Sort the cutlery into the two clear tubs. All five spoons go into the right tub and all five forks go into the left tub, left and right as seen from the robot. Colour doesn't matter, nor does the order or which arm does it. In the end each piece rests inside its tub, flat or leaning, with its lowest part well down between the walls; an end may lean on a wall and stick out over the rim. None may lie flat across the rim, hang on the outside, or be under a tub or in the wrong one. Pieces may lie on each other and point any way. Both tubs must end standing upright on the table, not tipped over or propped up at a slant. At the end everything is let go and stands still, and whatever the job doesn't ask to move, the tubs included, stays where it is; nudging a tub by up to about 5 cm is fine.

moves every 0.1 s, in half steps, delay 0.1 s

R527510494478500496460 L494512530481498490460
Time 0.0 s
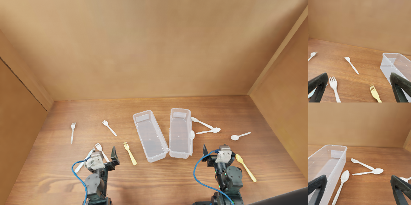C548 R578672334504511599600492496095 L442672328487507599598484514095

R555522486456498493460 L488522557461496483460
R566510483446492492468 L482528577446494476468
R549482486455476490486 L482500583454490474486
R541480491455466488493 L481484589460488475494
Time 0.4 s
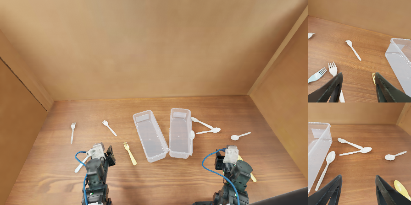C548 R591682330514542589599492489046 L440682335487537592596480521046

R544484495455464484500 L481488591458486477500
R554484498455464481500 L481490593458482477500
R568486497456468479500 L478488597460480479500
R579490496454470478500 L478490599459478481500
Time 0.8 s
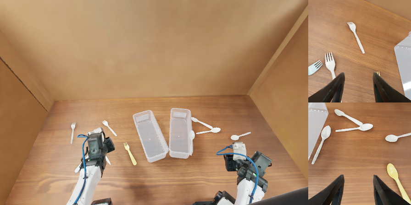C548 R600686326503571570600494502043 L437687348489568572591477535043

R589496493450472478500 L478492601459478483500
R595502489448474478500 L478496603459476485500
R601506486446476478500 L478498603459474487500
R602508482443478480500 L480500605459474491500
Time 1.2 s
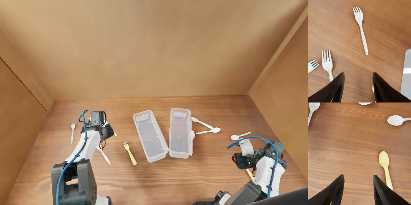C548 R611689324496590544598496517043 L434691360492590543584483552043

R604512480439480483500 L480502605458472493500
R600510480443482484500 L480504603462474495500
R598510479445482486500 L480506597466474499500
R569502485465488487500 L487502569484482503500
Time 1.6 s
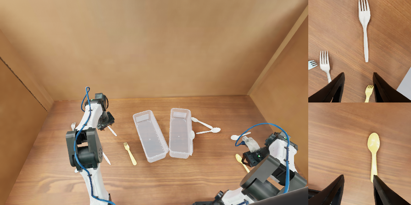C548 R624693320495599511596502528043 L431694374494599510576497565043

R546496496483492487500 L492496548502490504500
R526488498495496490500 L498486522506494504500
R520486504498498494500 L499482516506496504500
R516486505 L499490512504498504500
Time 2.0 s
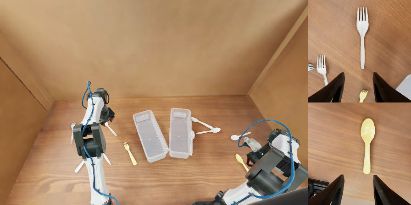C548 R629694318498600499595502532043 L430695380494600505572501569043

R515488507 L499492512
R512494505 L499496510
R506498502 L500500504
hold
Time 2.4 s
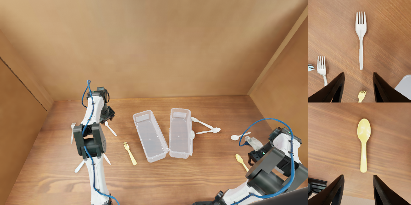C548 R631693319500600499595500532043 L430694381493599507572500569043

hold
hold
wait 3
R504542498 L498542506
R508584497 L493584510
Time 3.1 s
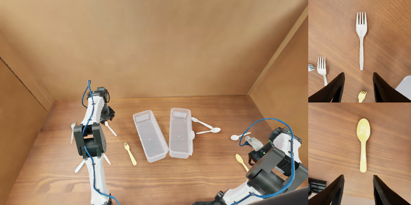C548 R632693319500600500595500532043 L429694381492599507572501570043

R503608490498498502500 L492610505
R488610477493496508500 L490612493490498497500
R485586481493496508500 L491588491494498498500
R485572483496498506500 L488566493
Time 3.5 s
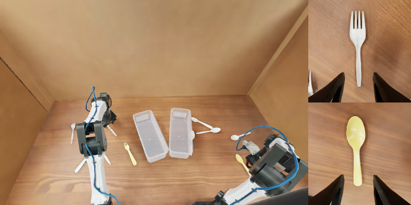C548 R635709320501600501594498533043 L429711384492599507572501570043

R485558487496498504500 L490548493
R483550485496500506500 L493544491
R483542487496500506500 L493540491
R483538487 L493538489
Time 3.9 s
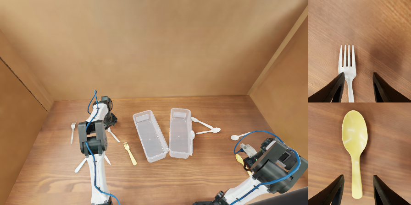C548 R635715320501600500594499533043 L429715385492599508572500570043

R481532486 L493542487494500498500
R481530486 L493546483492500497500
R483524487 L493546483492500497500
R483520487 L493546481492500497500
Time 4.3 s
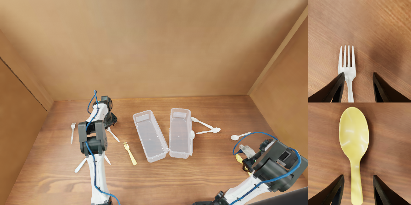C548 R635718320501600500594499533043 L428715386491599510572500570043

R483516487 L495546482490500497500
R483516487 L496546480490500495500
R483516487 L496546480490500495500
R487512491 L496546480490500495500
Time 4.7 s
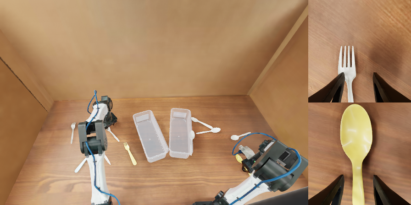C548 R634719318500600499594501533043 L428715386491599510572499570043

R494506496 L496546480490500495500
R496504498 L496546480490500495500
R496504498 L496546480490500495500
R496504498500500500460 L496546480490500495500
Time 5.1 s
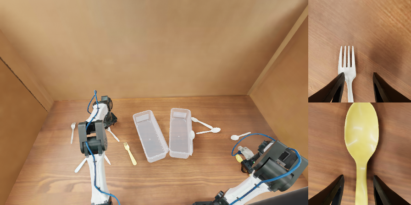C548 R633719318499600499594501533043 L428715386491599510572499570043

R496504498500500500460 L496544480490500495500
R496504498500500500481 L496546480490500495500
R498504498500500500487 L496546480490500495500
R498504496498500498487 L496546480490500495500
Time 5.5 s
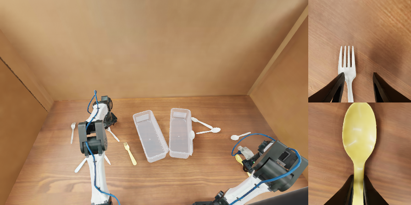C548 R633719318499600499594501533013 L428715386491599510572499570043

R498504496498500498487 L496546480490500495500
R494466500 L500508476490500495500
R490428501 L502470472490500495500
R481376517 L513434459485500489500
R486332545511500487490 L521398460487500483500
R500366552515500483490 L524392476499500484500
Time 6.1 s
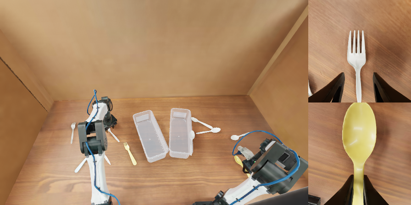C548 R628710315493600493594509534013 L430712378494600497572507569043

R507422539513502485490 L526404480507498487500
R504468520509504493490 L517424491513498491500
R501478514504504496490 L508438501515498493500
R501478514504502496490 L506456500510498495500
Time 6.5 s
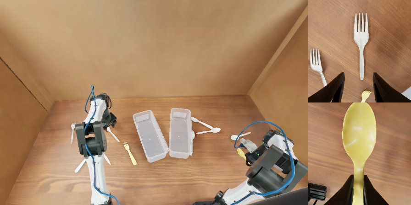C548 R628700319498600497594503534013 L432703375498600495572505569043

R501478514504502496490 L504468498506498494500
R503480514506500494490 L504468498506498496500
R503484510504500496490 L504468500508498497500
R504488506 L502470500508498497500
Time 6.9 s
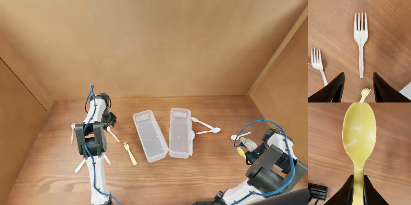C548 R628698320499600498594502533013 L433702375499600495572504569043

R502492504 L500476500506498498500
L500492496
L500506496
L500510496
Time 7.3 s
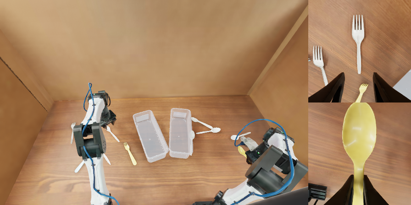C548 R628697321500600499594501533013 L433698375500600498571501570043

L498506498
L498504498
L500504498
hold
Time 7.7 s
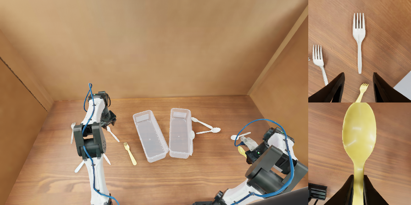C548 R628697321500600499594501533013 L434698374500600498571501570043

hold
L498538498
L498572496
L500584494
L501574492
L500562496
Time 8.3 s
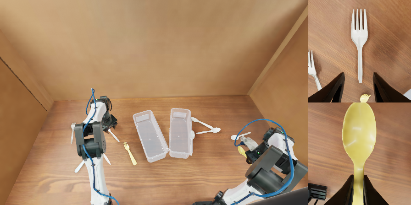C548 R628697321500600499594501533013 L434708374500600498571501570043

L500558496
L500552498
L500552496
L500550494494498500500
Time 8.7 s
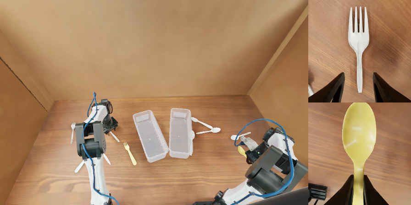C548 R628697321500600499594501533013 L434714374500600501571500570043

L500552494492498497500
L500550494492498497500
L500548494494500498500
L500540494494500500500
